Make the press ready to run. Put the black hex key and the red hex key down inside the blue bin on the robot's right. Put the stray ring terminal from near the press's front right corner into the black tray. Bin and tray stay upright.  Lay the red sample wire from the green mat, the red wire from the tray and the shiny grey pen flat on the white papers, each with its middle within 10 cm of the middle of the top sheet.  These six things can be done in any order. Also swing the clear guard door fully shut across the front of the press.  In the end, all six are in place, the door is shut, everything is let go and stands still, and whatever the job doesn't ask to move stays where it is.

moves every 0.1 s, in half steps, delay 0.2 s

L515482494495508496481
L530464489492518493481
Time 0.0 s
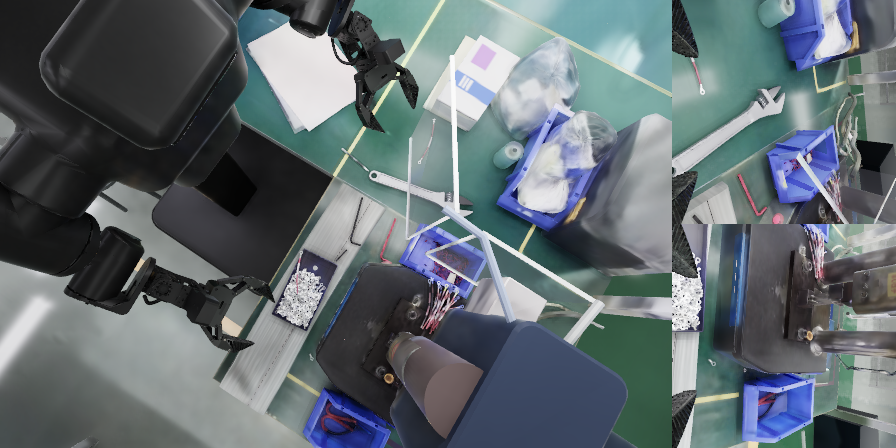C580 R466720228574557464457499410095e349648290 L541725345551559438424498435095e430655407

L544452490492522489461e567494553
L551446489490524490469e575492555
L544450486491526491460
L548444479487526489470
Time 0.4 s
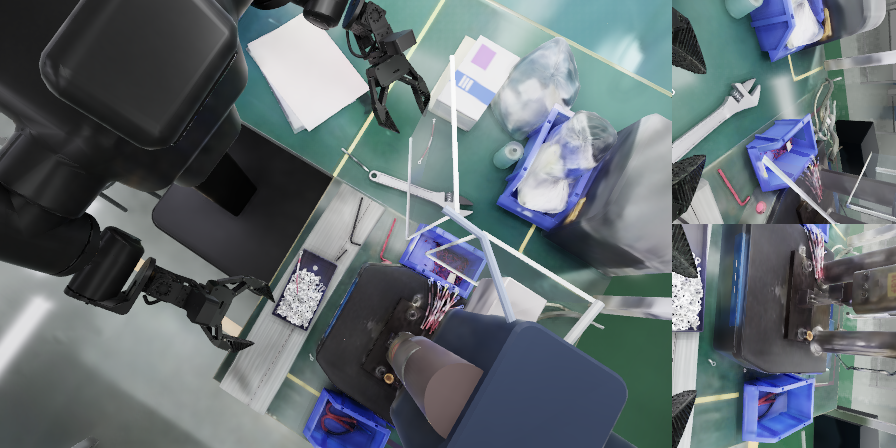C580 R466720228574557464457499410095e349648290 L547717341546552428416498445067e438656412

L539440454485532490460
L534440437485536490472
L518448418486536491478
L505460411488532495489
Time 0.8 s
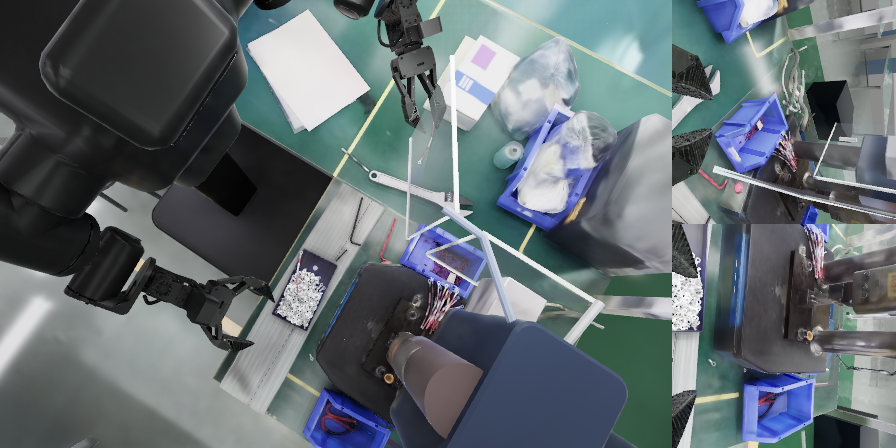C580 R466720228574557464457499410095e349648290 L554706334531542415406499465023e453658417

L497472427490526498489
L499480446493518499494
L500492475497508499500
L500496491
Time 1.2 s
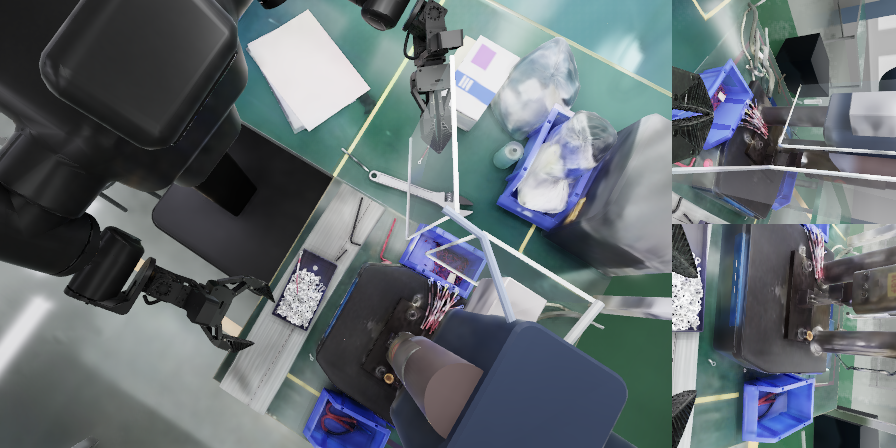C580 R466720228574557464457499410095e349648290 L554698319514535407401500485001e468662417

hold
hold
L473502501
L445502502
L411502499501504502500
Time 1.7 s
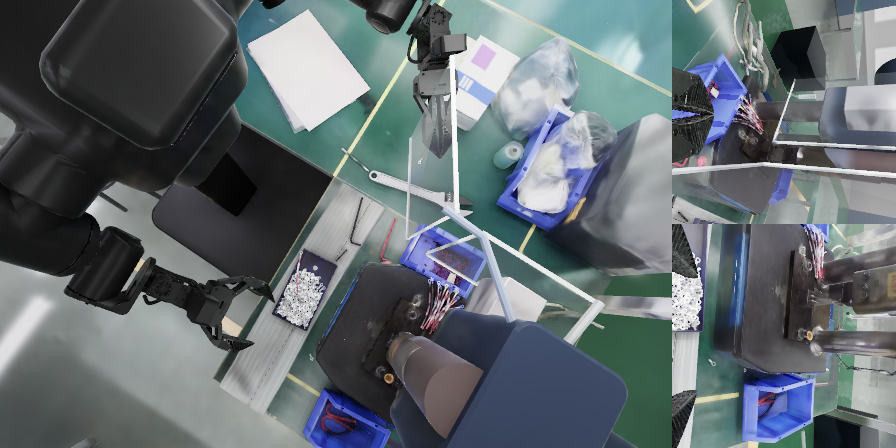C580 R466720228574557464457499410095e349648290 L553697317511534407401500488000e467661417

L389502495
L384502482501506502500
L383502471501508502500
L390500454501508502500
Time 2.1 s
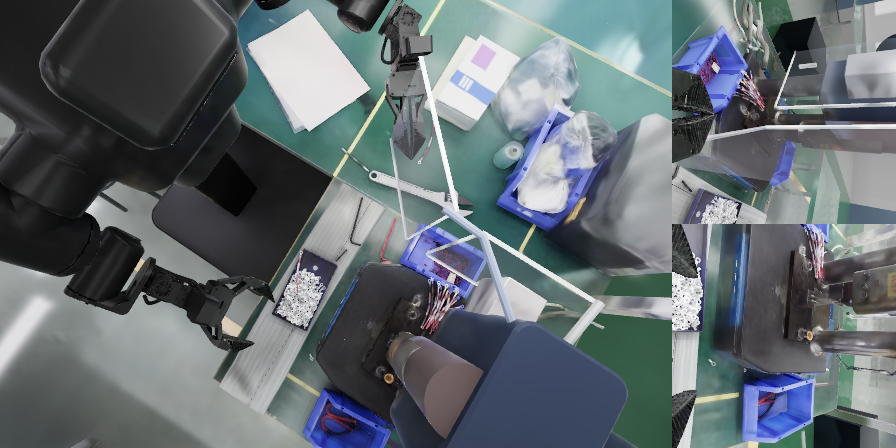C580 R466720228574557464457499410095e349648290 L536697316509534407400500490000e457658418

L392500442499508503500
L404498426498510501500
L413498417498510501500
L426494403496508502500
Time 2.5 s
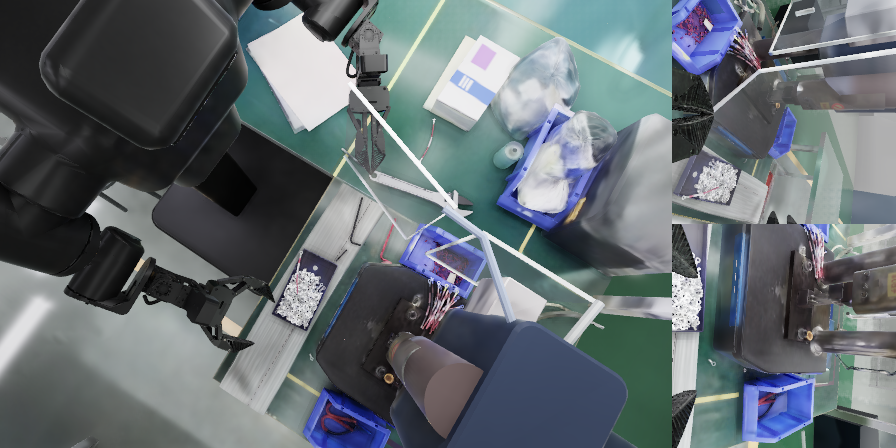C580 R466720228574557464457499410095e349648290 L513698304504535407400501496000e447654418

L436492396496508502500
L448490389498502501500
L460490386497496499500
L475486380496492500500
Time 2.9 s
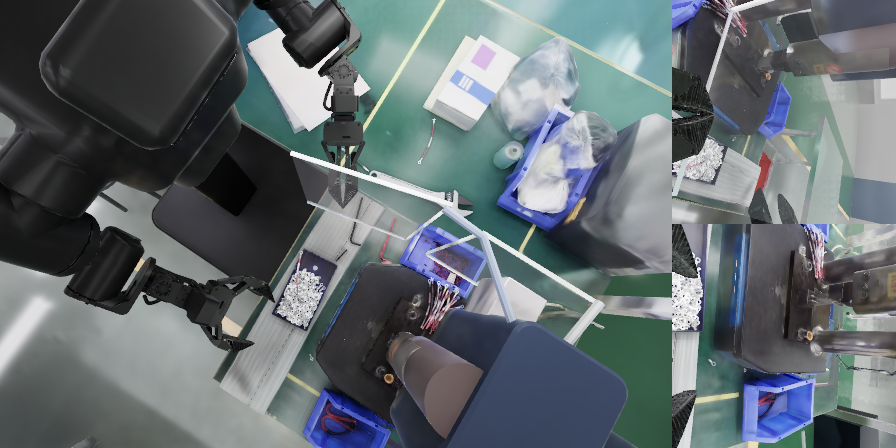C580 R466720228574557464457499410095e349648290 L502699288501536407400500499000e447659414

L487486378496488500500
L510486377496486500500
L522488380496488502500
L540488395497488499500e555554407
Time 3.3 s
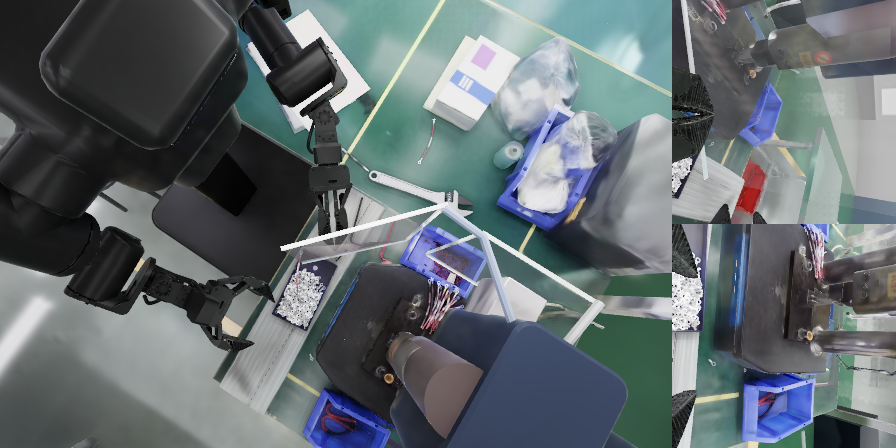C580 R466720228574557464457499410095e349648290 L499699265509536407400500491000e450672400

L548490407497488499500e566542420
L542494435498494496500
L529492453497496499500
L516498478
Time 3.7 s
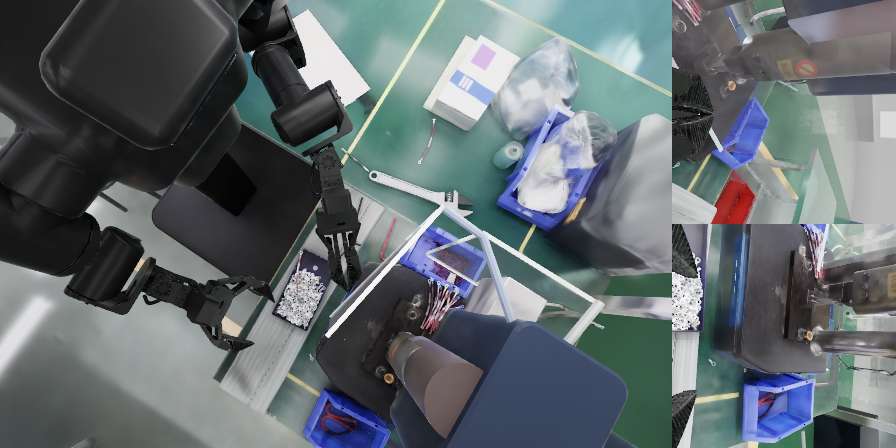C580 R466720228574557464457499410095e349648290 L507698246517535408402499482000e458681382

L504498491e520502499
Le519500506
hold
hold
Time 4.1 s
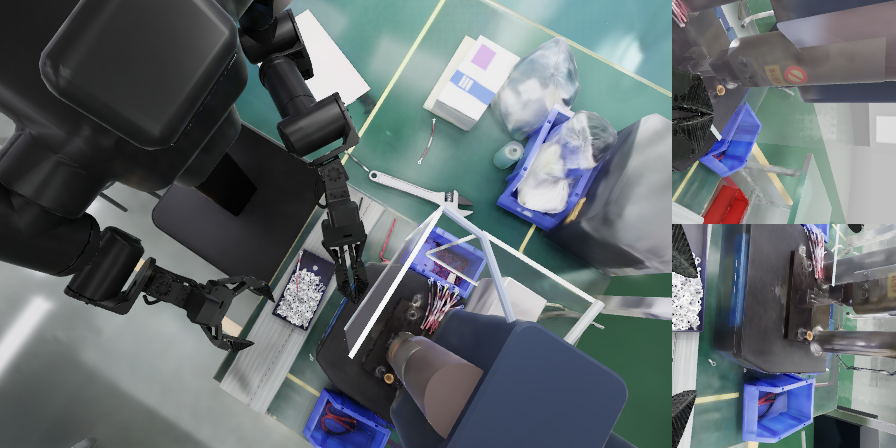C580 R466720228574557464457499410095e349648290 L509697241518534408402499480000e462683377

hold
L503500496501498497500
L507500492
L505500493e529502503
L504500495e536500508
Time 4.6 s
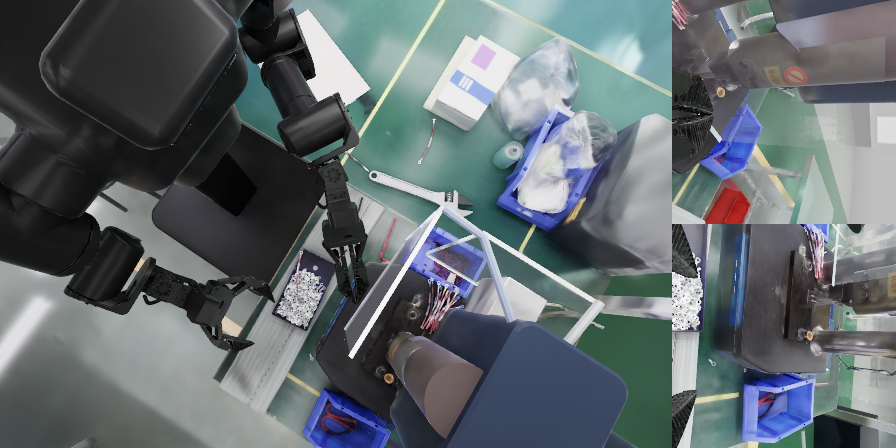C580 R466720228574557464457499410095e349648290 L510697241519534408402500480000e463683378

L505500497
L507500496
L507500496
L509500495e531500506
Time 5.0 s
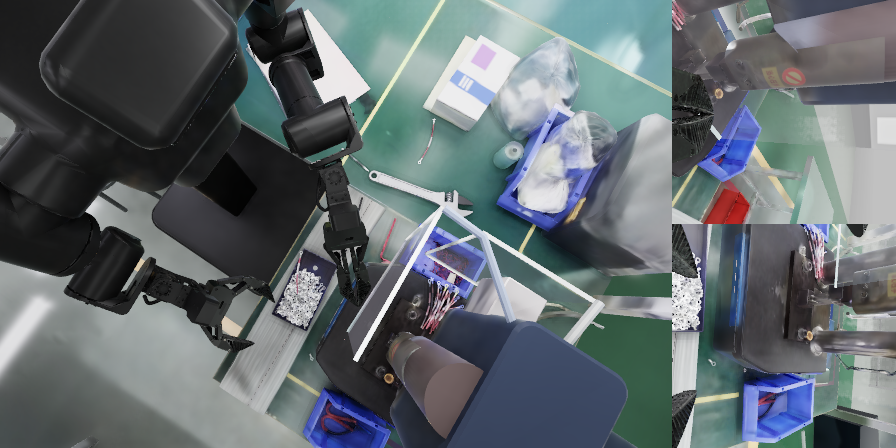C580 R466720228574557464457499410095e349648290 L510697240519534408402500480000e468683378

L500500500
L500500500500500500500
hold
hold
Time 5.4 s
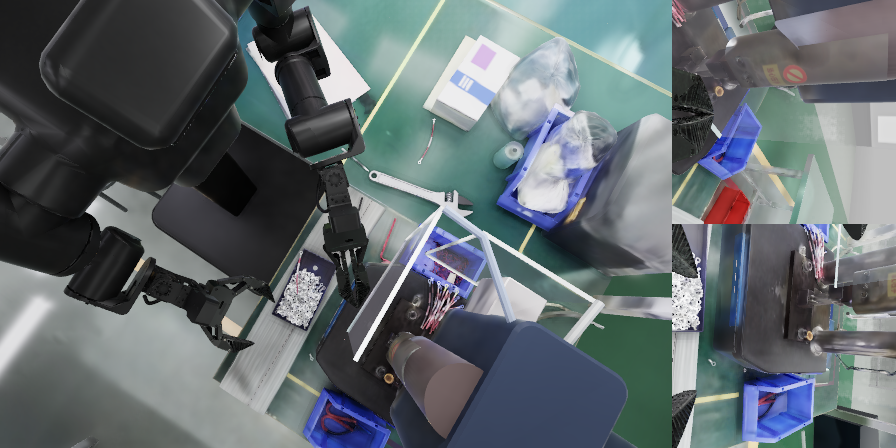C580 R466720228574557464457499410095e349648290 L510698239519535408402500480000e471683378

hold
Le491500496
L488510524
L477520551e490482562
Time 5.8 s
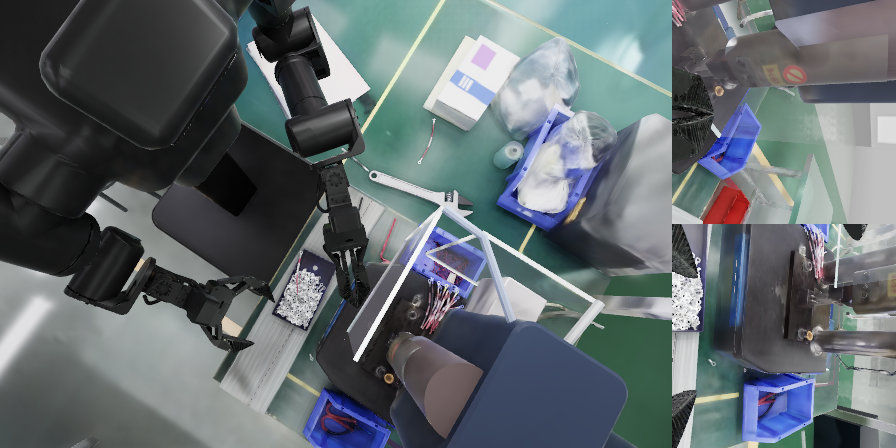C580 R466720228574557464457499410095e349648290 L510698239518534408402499480000e470683379

L451552565515504503514e495480568
L431574566527508504506
L412590535542514507506
L403610513555516509500
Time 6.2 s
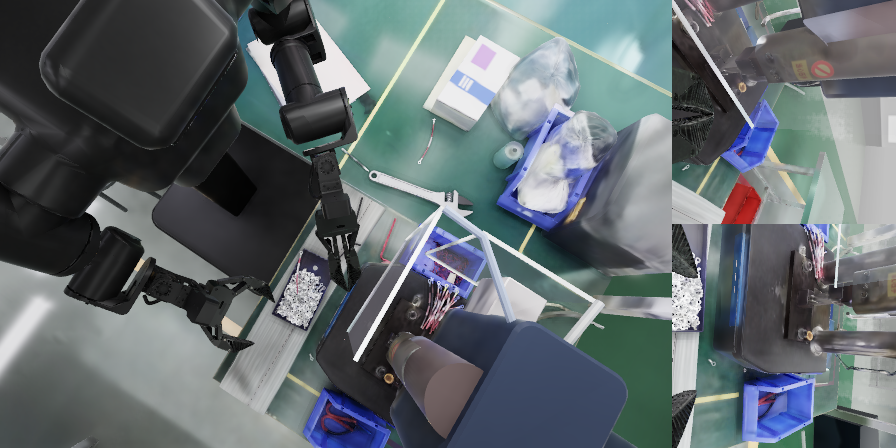C580 R466720228574557464457499410095e349648290 L504705249517541410402499481004e469681386

L407596491555518505505
L408600488558520503505
L426592485546518501506
L444582484533514498500
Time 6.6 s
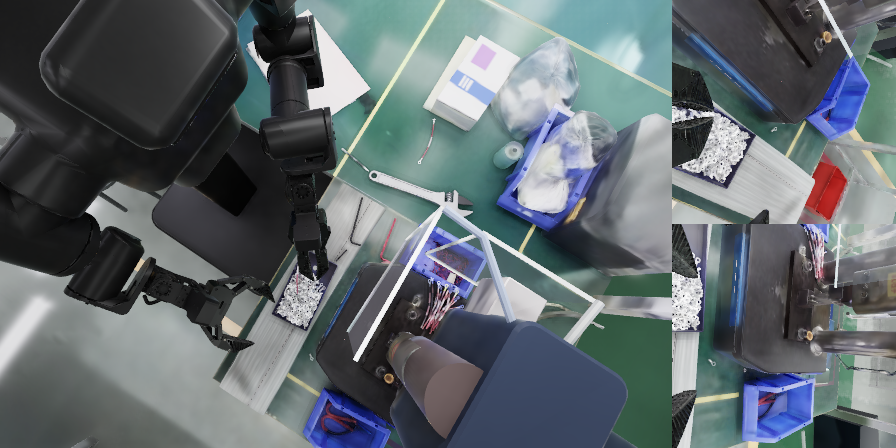C580 R466720228574557464457499410095e349648290 L482732254504578437400499493008e471684372

L471572497521506498500
L488550495506502499500
L502528499
L500512504e510500502
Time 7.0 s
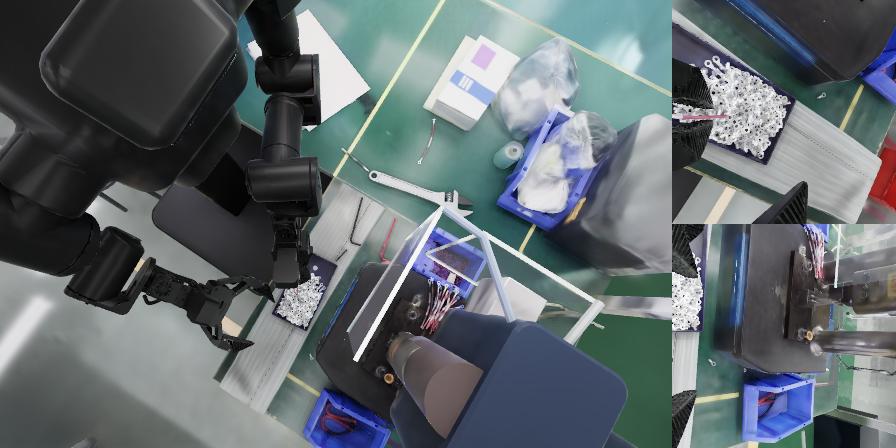C580 R466720228574557464457499410095e349648290 L475744252501586449400500499012e472685359

Le511500499
L504500500
hold
hold
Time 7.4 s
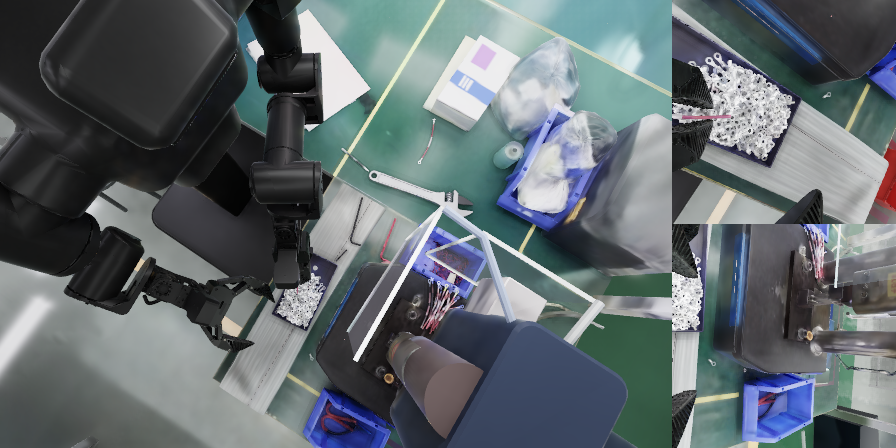C580 R466720228574557464457499410095e349648290 L475747252501586449400500499012e473685359

hold
hold
L499504503
L496508505503502501500
L495512507
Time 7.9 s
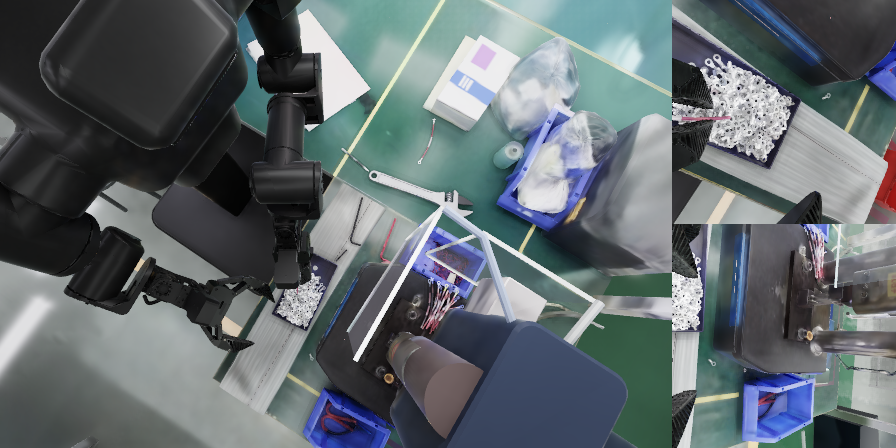C580 R466720228574557464457499410095e349648290 L475747252501586449400500499012e473685359

L496512502
L497512499
L498512501
L499510503e516500505
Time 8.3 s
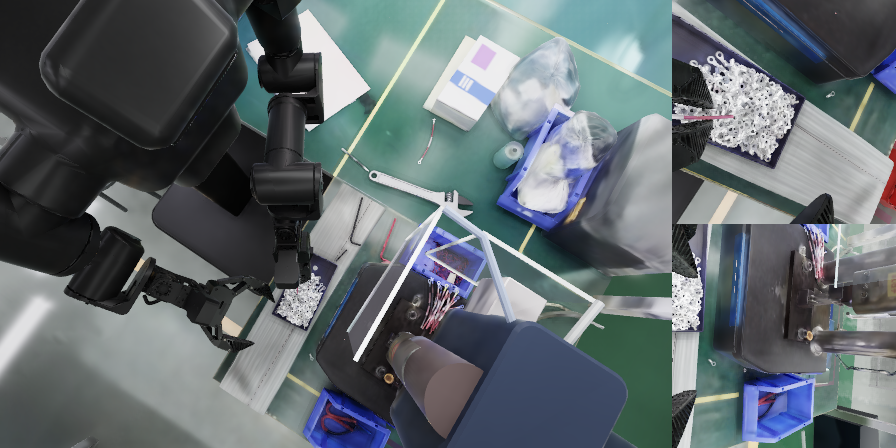C580 R466720228574557464457499410095e349648290 L475749252500587450400500499012e474685359

L499508503e518500504
L507506501
hold
L498504501
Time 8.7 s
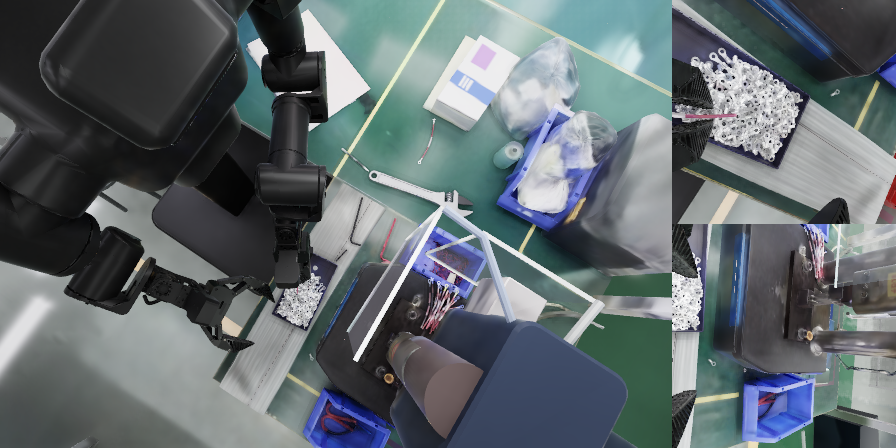C580 R466720228574557464457499410095e349648290 L475751253500587450400500499012e475685360

L500506500
L500508500
L498506501e517498502
L498506501e520498503
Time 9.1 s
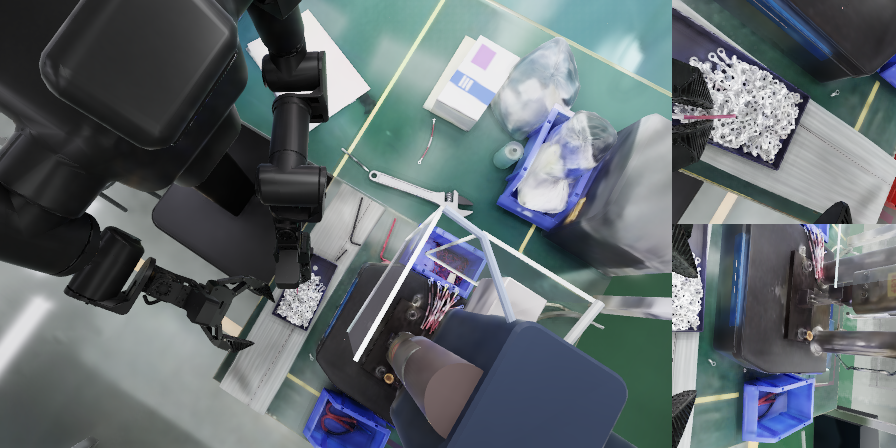C580 R466720228574557464457499410095e349648290 L475752253500587450400500499012e476685360

L507506501
L503504501
L500506500
L498508501
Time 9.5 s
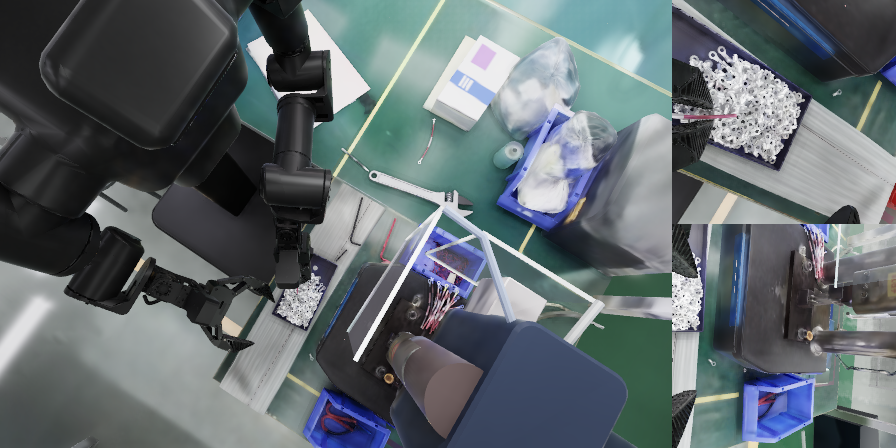C580 R466720228574557464457499410095e349648290 L475752253500587450400500499012e478685360

L500500500
L500500500500500500500
hold
hold
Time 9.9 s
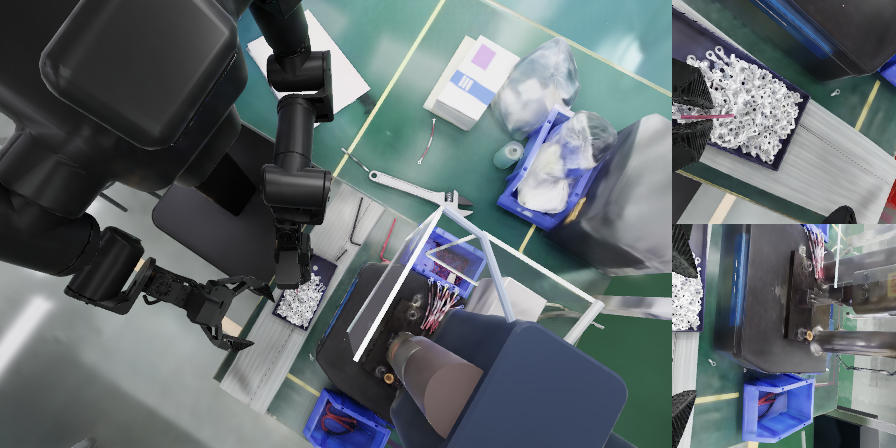C580 R466720228574557464457499410095e349648290 L475752252500586450400500499012e478685360

L498502501500500500488
L498502501500500500488
L501500502500500500493
L501502502
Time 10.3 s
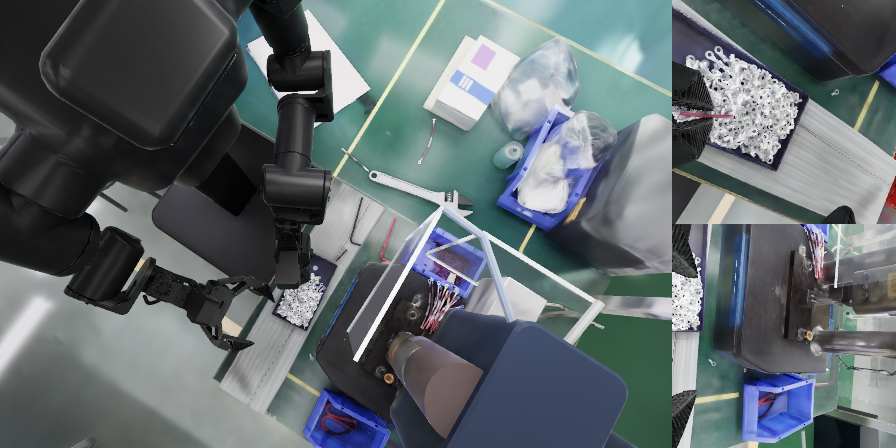C580 R466720228574557464457499410095e349648290 L475752252500586449400500499006e478685360

hold
hold
L500484500
L500468500
L500446496
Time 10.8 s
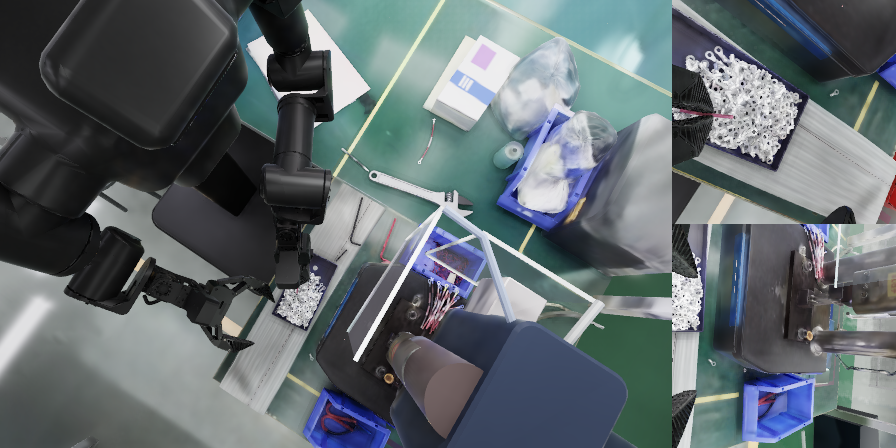C580 R466720228574557464457499410095e349648290 L475752252500586450400500499004e478685360

L501434493
L500454491
L502480490
L502494495
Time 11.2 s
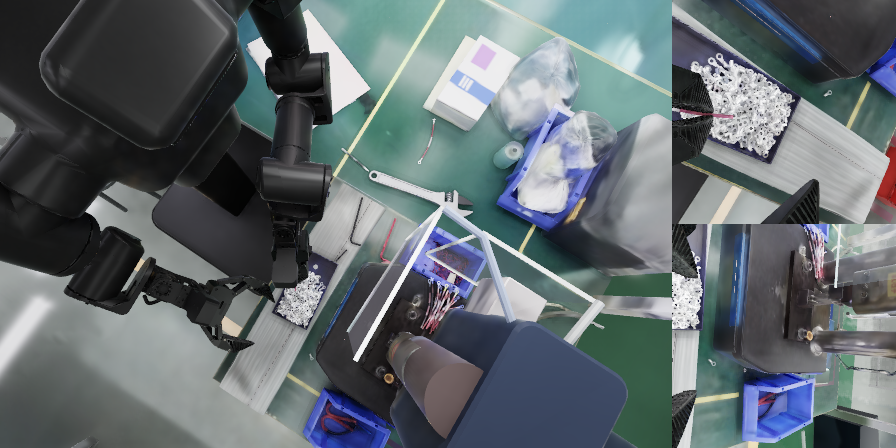C580 R466720228574557464457499410095e349648290 L474744253500587450400500500004e477685358

L502494495
L502494495
L502494495
L503496496
L501496497
hold
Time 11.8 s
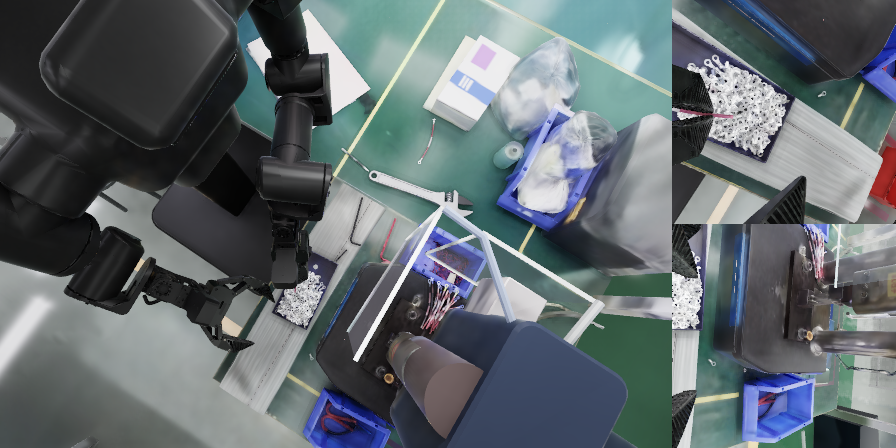C580 R466720228574557464457499410095e349648290 L474742252500587450400500499004e477685358

hold
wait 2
L518500517500498500497
L536500538500496500497
L566504569502490499497
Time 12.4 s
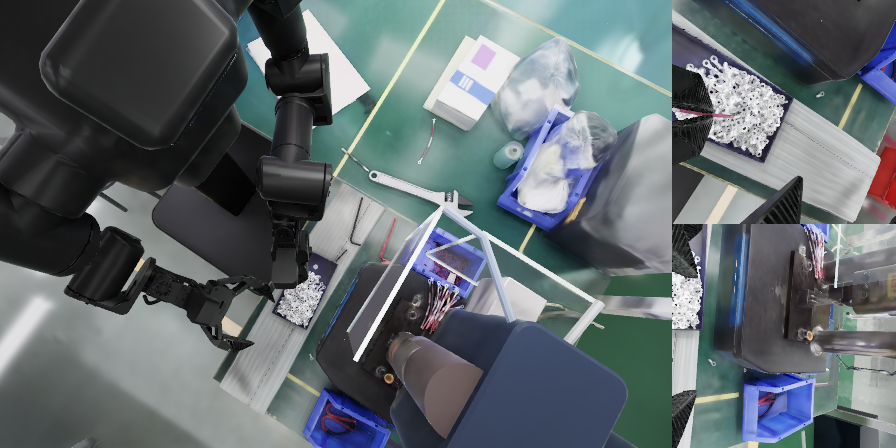C580 R466720228574557464457499410095e349648290 L475742252500586449400500499004e478685359

L584504589502488499497
L593504602502486499497
L588502607500486500497
L577502615500486500497e519464617
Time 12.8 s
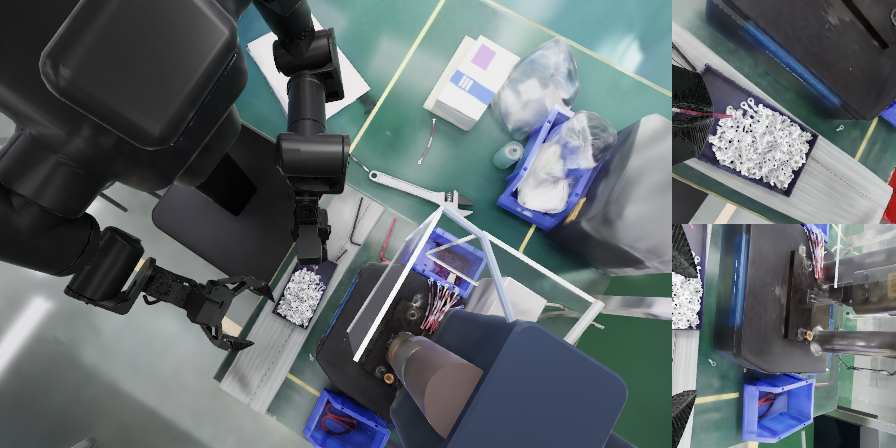C580 R466720228574557464457499410095e349648290 L489742266504586450400500493004e482683372

L570504624502484499497e509454620
L559504632502484499497
L544504638503484501497
L524508643503484501497
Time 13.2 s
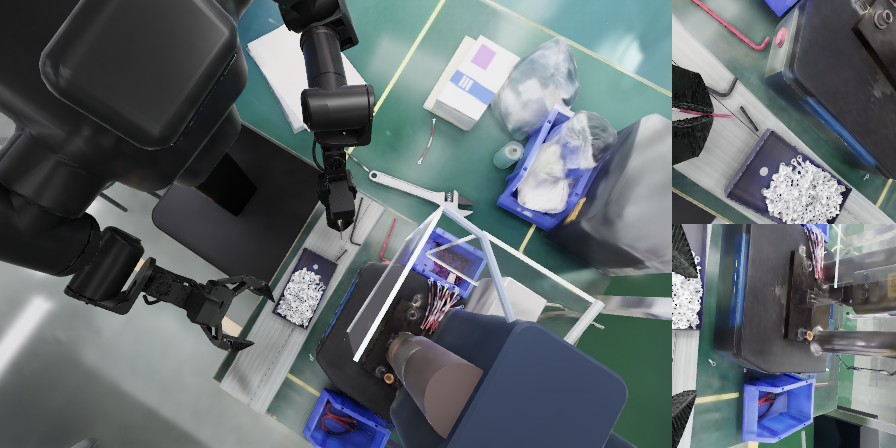C580 R466720228574557464457499410095e349648290 L504741288509586449402500483004e484675395

L513508645504482500497
L496510651505482502497e433394604
L493506649504482503497
L482512654505482504497
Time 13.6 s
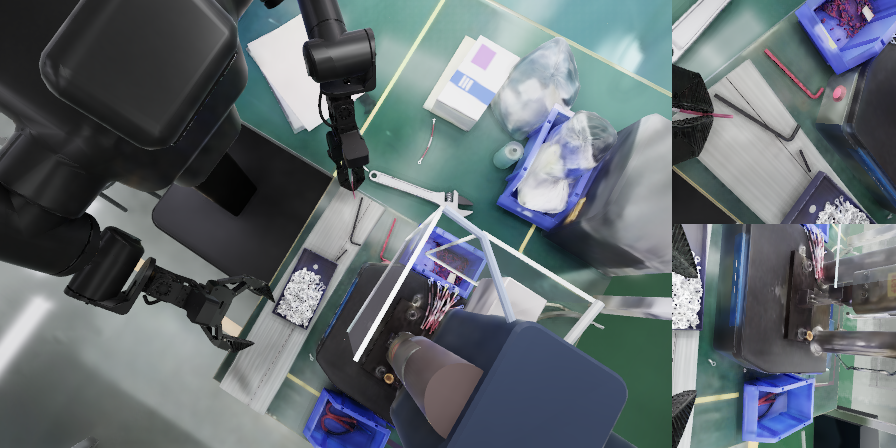C580 R466720228574557464457499410095e349648290 L511741315516585450404501471003e476659418

L478512654505484502497
L464518655506484503497
L452522652506482503497
L436526645506482503497
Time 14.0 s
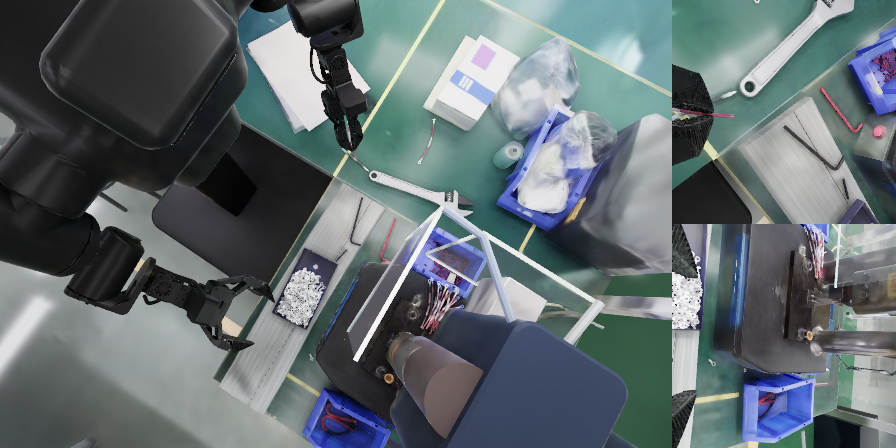C580 R466720228574557464457499410095e349648290 L509741342522585452409500459003e461636432

L424528638505484504497
L411530626505486504497
L402532618505486504497e431456477
L395534605503488505497e435474476
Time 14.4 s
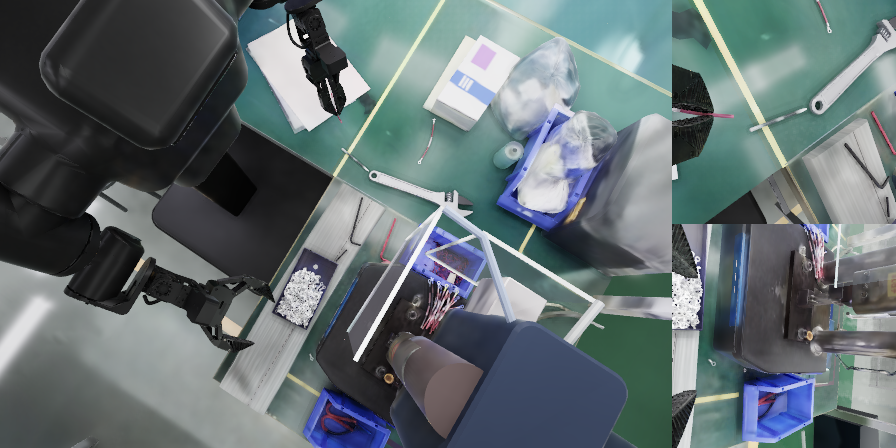C580 R466720228574557464457499410095e349648290 L499745367527585455414501449003e446619433

L398536602504488503497
L418542580504490503497
L432550563502492504497
L468546529
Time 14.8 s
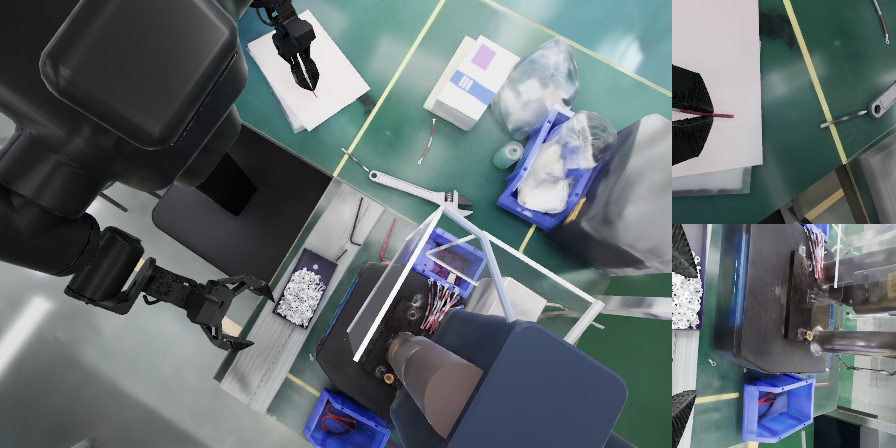C580 R466720228574557464457499410095e349648290 L480751387530586459418501442003e435614429

L483544511
L498524496500500500515
L497510499501500502515
L496502500501500502513
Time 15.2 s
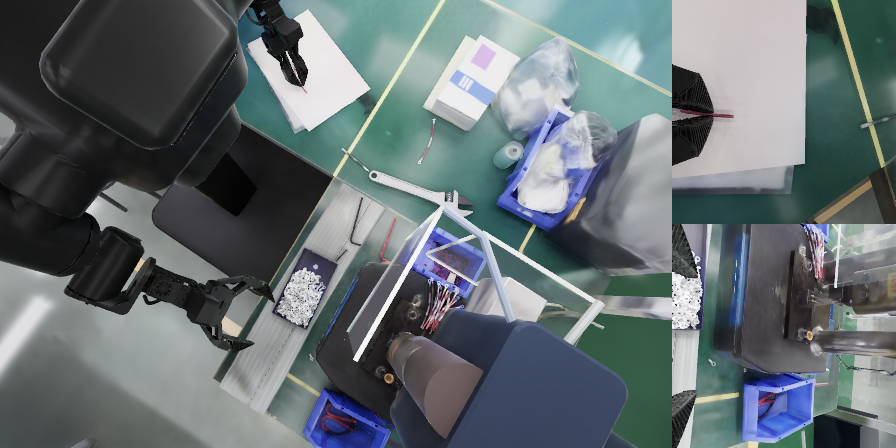C580 R466720228574557464457499410095e349648290 L475759393531586460420501440004e433620427

L497500499500500500506
hold
hold
hold
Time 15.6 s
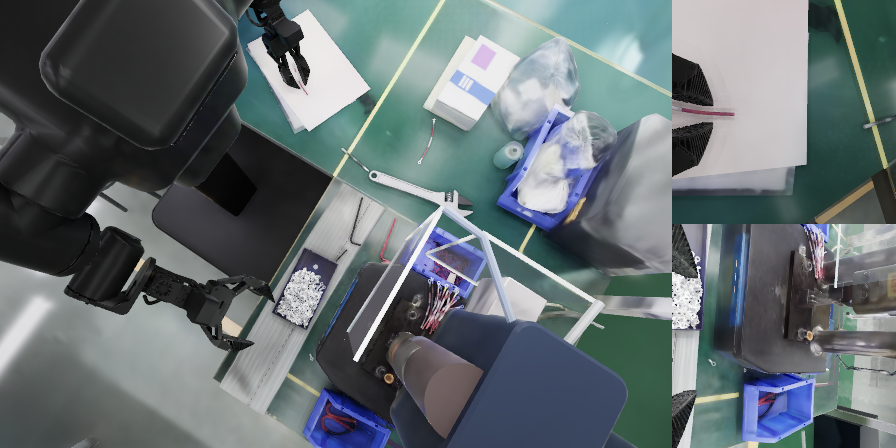C580 R466720228574557464457499410095e349648290 L475760393531587460420501440017e433620427

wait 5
L505476493
L510452485
L542454446501494502500
L567468413502490504500
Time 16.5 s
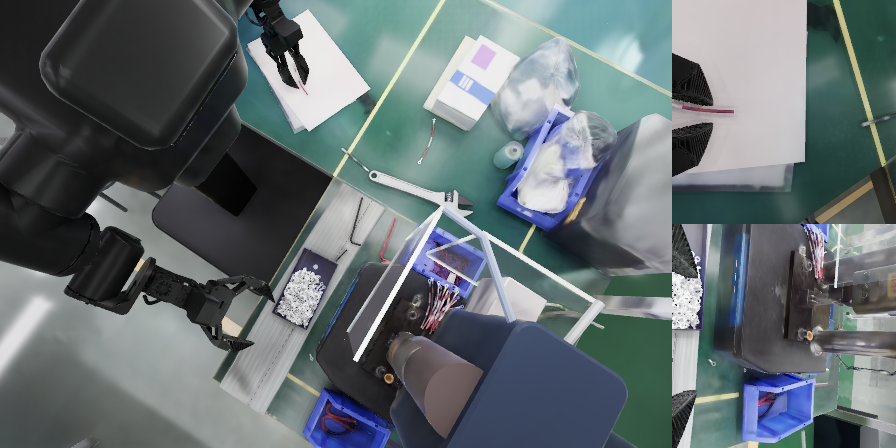C580 R466720228574557464457499410095e349648290 L474757392530587461420500440018e433619427

L587474379500492500500
L591482377500492500500
L594484371498490501500
L596486370500490500500e514614475
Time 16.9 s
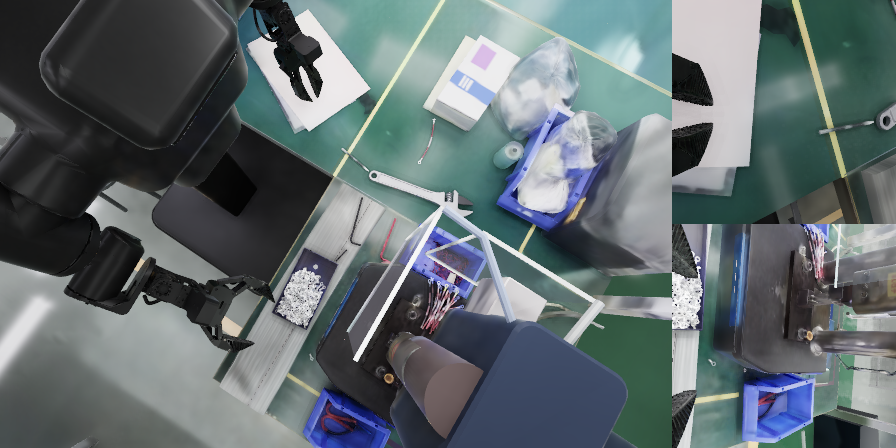C580 R466720228574557464457499410095e349648290 L486752377530589466425500434018e434620427

L596484370499490498500e520634460
L599482366496490497500
L588496383496492497500
L576510401496494497500
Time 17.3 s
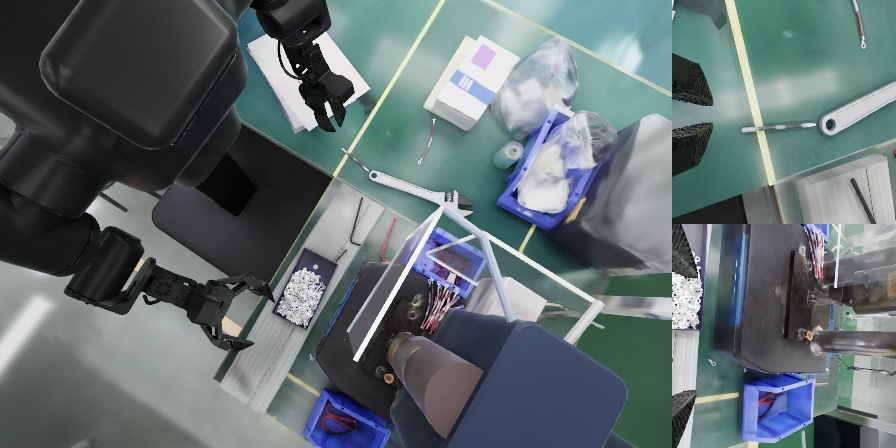C580 R466720228574557464457499410095e349648290 L504752352530591472431500428018e439643421

L542526444
L522532473
L503524496
L499508498
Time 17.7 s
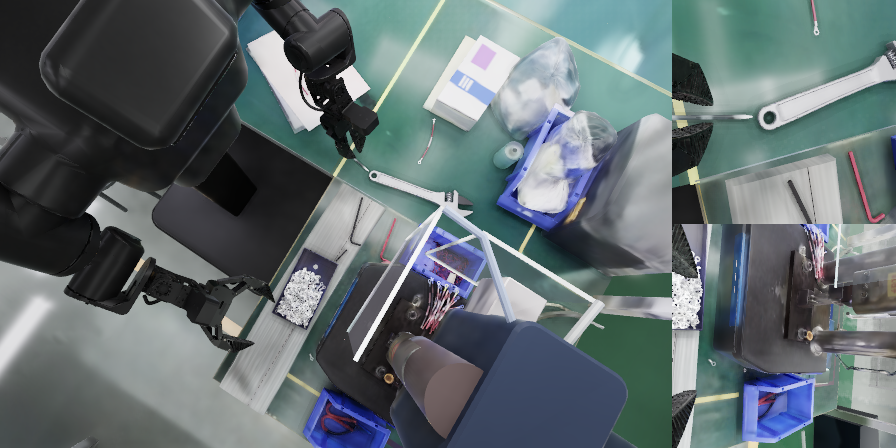C580 R466720228574557464457499410095e349648290 L514755340532590472433500426018e445660412

hold
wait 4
L499504498
L496510497
L495512496
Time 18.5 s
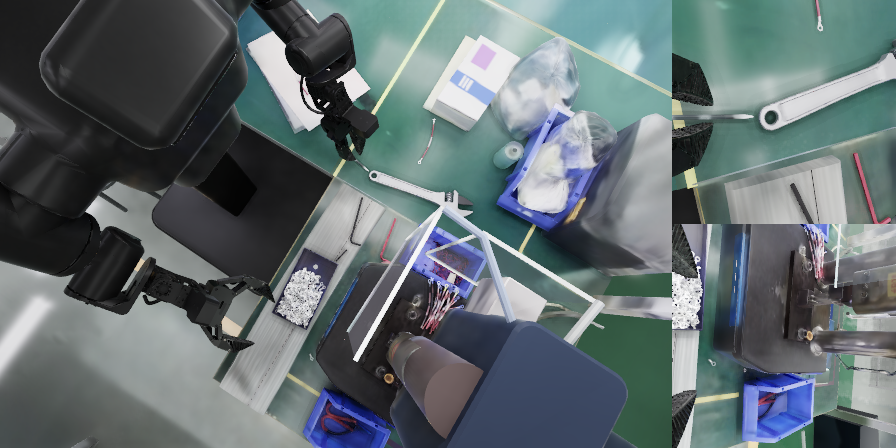C580 R466720228574557464457499410095e349648290 L514757339532590471433500426018e445661412

L496510497500498500500
L499510498
L498512501
L500512500
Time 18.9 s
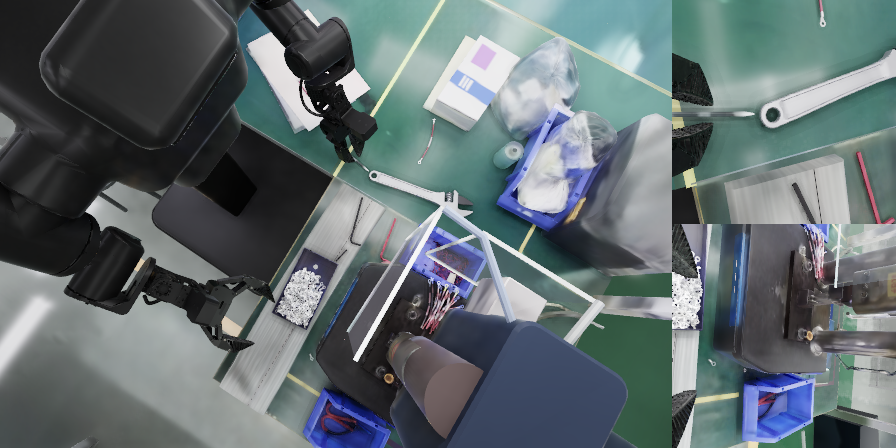C580 R466720228574557464457499410095e349648290 L513759339532590471433500426018e445661411

L500508500
L500506500
L500504500
L499504498e510500506
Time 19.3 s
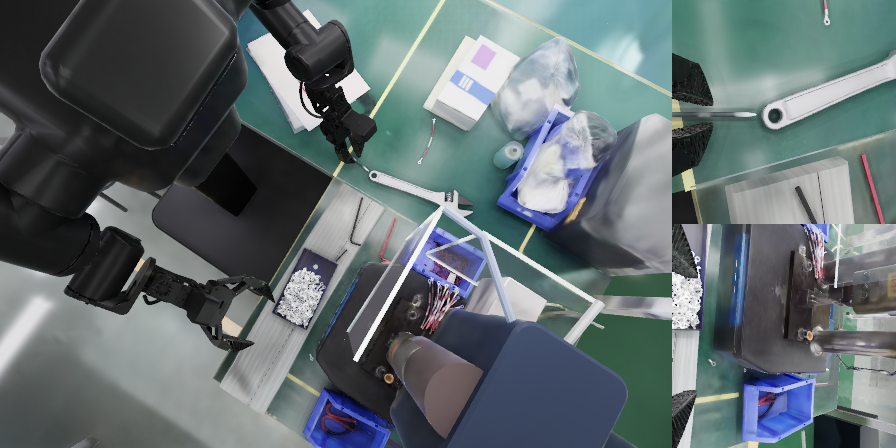C580 R466720228574557464457499410095e349648290 L513761339532590472434500425018e446662411

L499504498e510500506
L498506501
L498506501
L501506502
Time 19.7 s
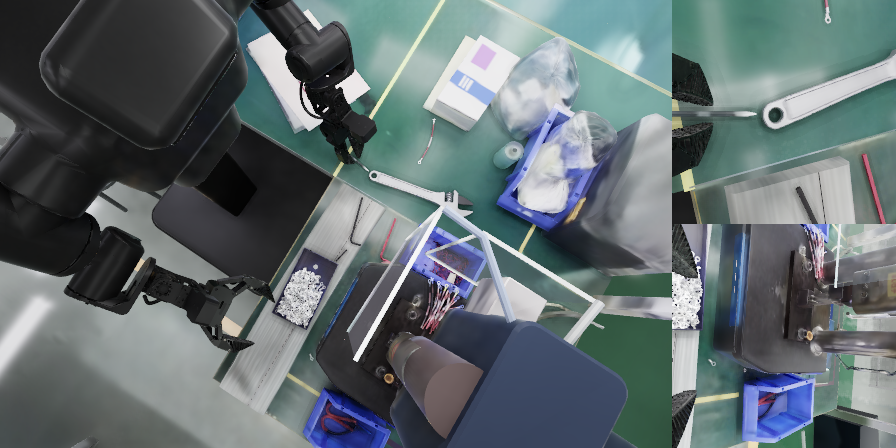C580 R466720228574557464457499410095e349648290 L513762339532590472434500425018e447662411

L501506502
L500500500
L500500500
hold
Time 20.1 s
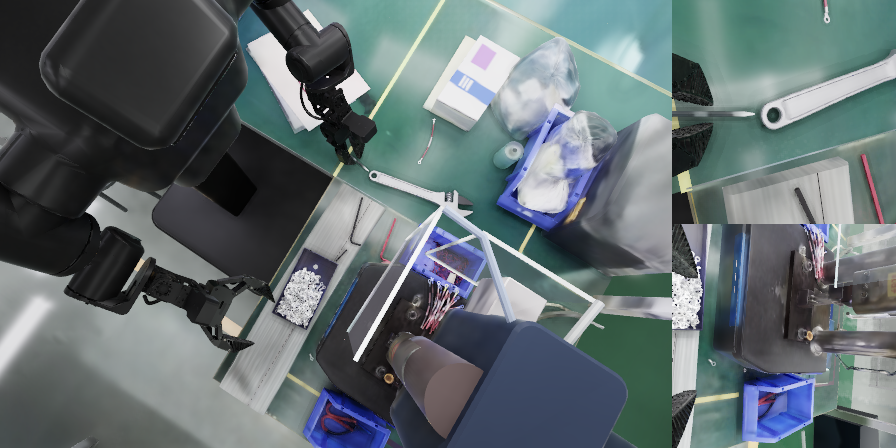C580 R466720228574557464457499410095e349648290 L513762338532590471434500425018e447662411

hold
L498502501499500498482
L498504501499500498482
L496504502501500502488
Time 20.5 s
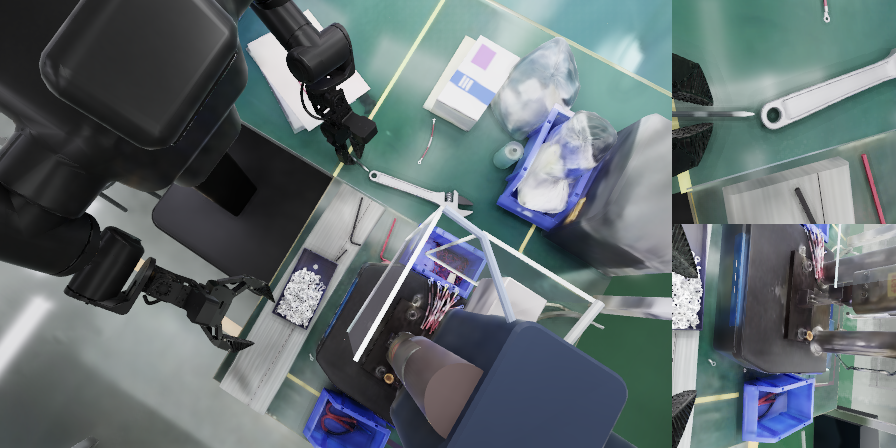C580 R466720228574557464457499410095e349648290 L514762338533590471434500425012e447662411

L496504502
L497488504
L496470505
L500446500
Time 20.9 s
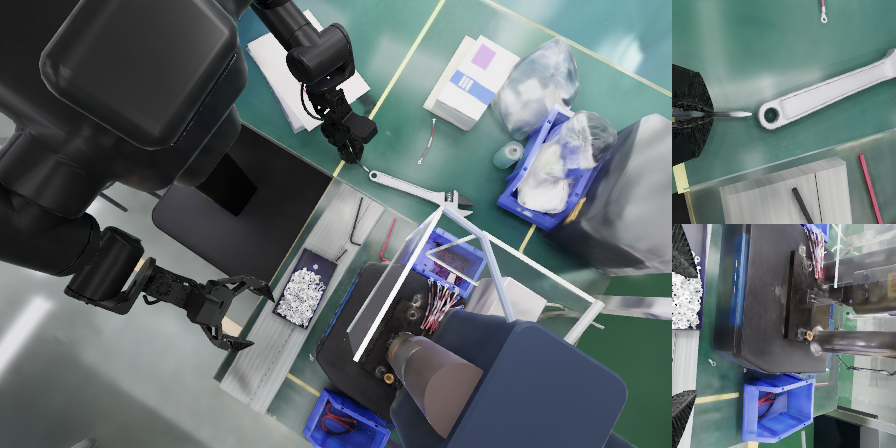C580 R466720228574557464457499410095e349648290 L514762338532590471433500425005e447662411

L504436498
L506458499
L506484499
hold
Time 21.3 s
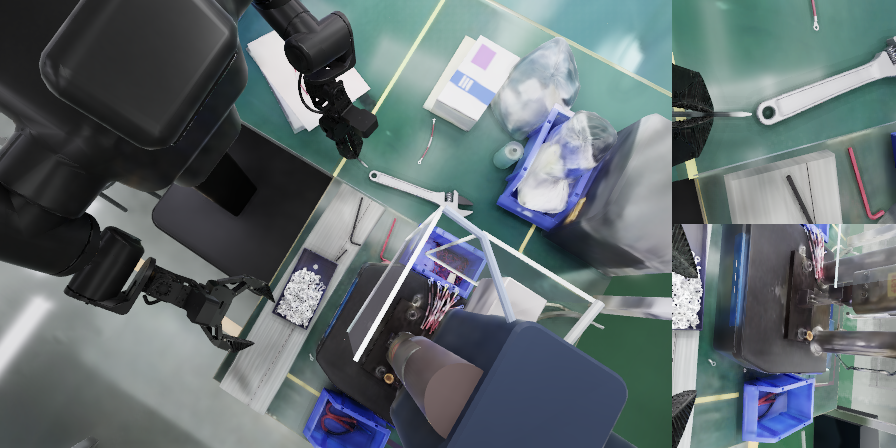C580 R466720228574557464457499410095e349648290 L513753338532591471433500426005e446660412

hold
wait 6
L487500527500502500496
L474500553500504500496
L450506599503508501496
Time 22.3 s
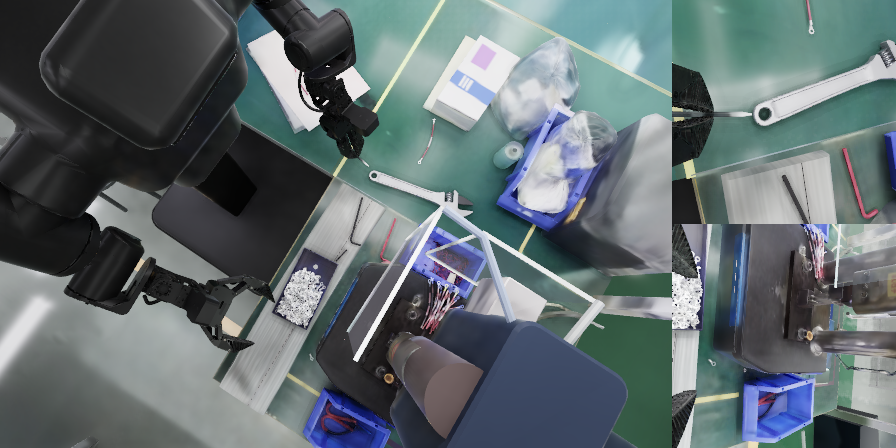C580 R466720228574557464457499410095e349648290 L513751338532590471433500425005e445658414

L434506623503510501496
L421510646506510503496
L418510648505512504496
L419510650506512503496
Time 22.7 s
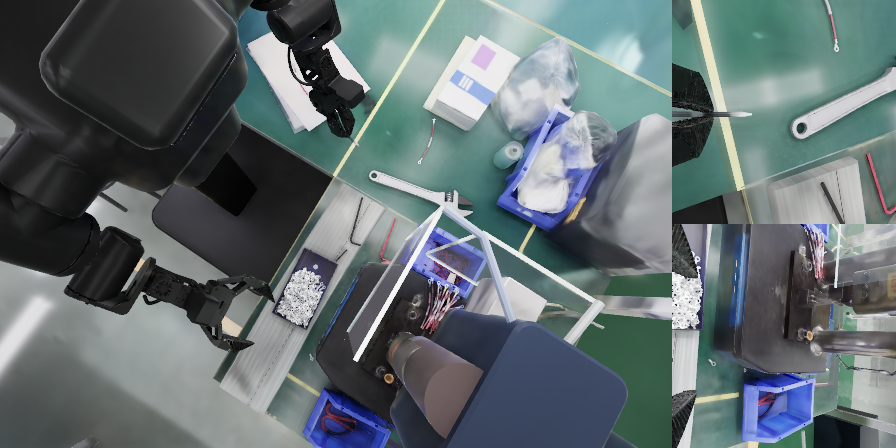C580 R466720228574557464457499410095e349648290 L505751355532589467430500429005e440640424

L417510651507510505496
L420508644505510504496
L425508644505510502496
L435520625506508503496e483482493
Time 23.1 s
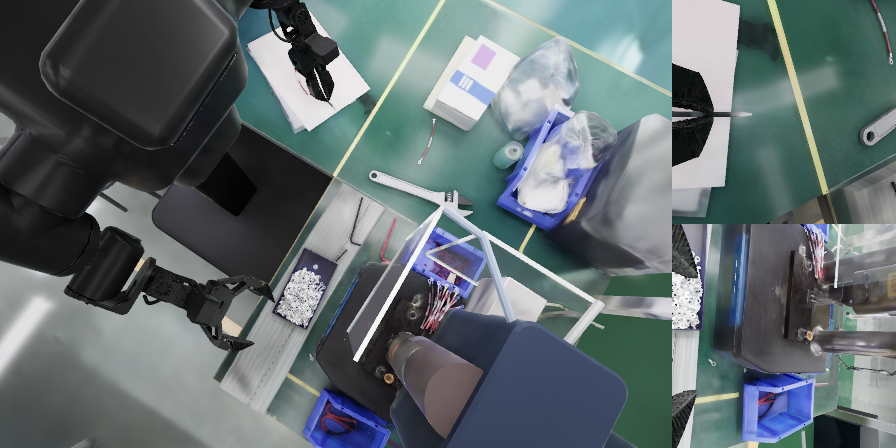C580 R466720228574557464457499410095e349648290 L491751382529589465424499435005e436619429

L447532601504506503496e487510493
L475538556
L487544523
L499528498500500500514
